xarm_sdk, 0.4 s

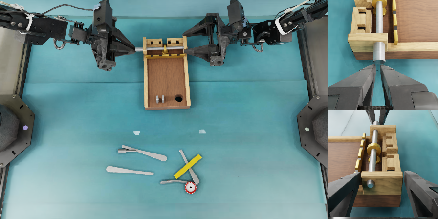R 258 -64 51, -5 99 -14, 100 5 -1, 45. L 240 99 42, 4 -81 -58, -100 -5 0, 4. Camera -134 -1 685, 28 1 -96, 1 -100 0
right.set_servo_cartesian([258.3, -64.1, 51.3, -176.2, -82.1, 88.9])
right.set_gripper_position(582)
left.set_servo_cartesian([239.8, 99.2, 42.3, 179.7, -54.6, -86.7])
left.set_gripper_position(49)

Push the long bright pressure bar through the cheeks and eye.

right.set_servo_cartesian([258.5, -64.5, 51.3, -176.6, -82.1, 89.4])
right.set_gripper_position(0)
left.set_servo_cartesian([232.9, 106.7, 53.9, 180.5, -55.6, -87.4])
left.set_gripper_position(287)
